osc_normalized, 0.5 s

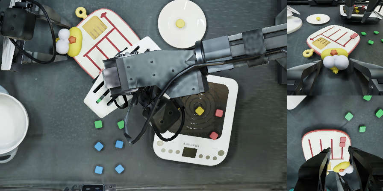R -78 -42 71, 1 4 -100, -71 71 2, 31. L -11 58 18, -14 -87 -46, -99 14 4, 55. Camera -114 -1 884, 0 -11 -99, 0 -99 11

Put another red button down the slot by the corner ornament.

[-0.129, -0.381, 0.018, -0.012, 0.001, 0.268, 0.00, 0.000, 0.000, 0.000, 0.000, 0.000, 0.000, 0.54]
